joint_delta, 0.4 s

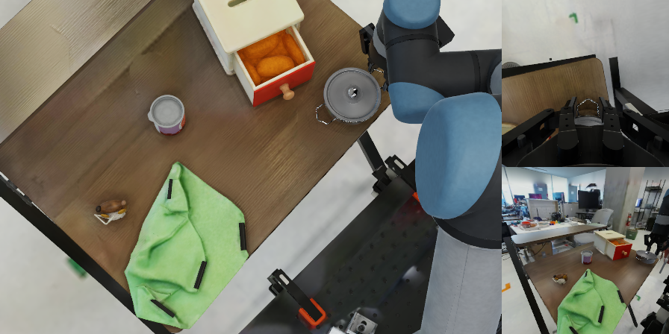R joints -219 -57 117 -150 -90 59, 492 -228 55, 0 0 -100, -99 13 0, 32. Camera 269 284 1438, 18 -16 -97, -67 -74 0

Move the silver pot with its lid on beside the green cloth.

R673448579472501673468
